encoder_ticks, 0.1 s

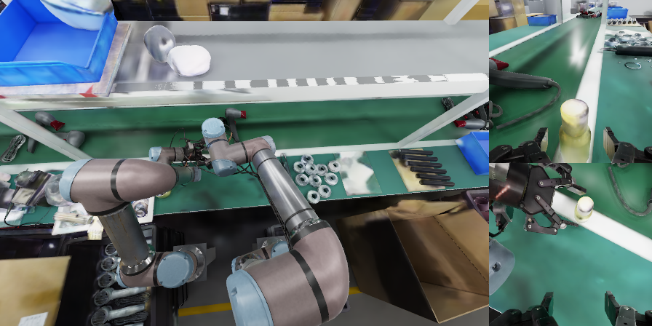R joints 104 -89 110 -112 -90 167, 427 31 183, -1 0 -100, 46 -89 0, 63. L joints 86 -54 121 -185 -144 -120, 558 95 55, 23 -82 -53, -97 -25 -4, 67. Camera 75 -23 973, 41 -8 -91, -9 -100 4
3227,1035,3304,779,1022,3951,63,3030,1435,3426,-57,413,683,67

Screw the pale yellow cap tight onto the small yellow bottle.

3227,1035,3304,779,1022,3951,62,3052,1399,3433,-1,404,716,75
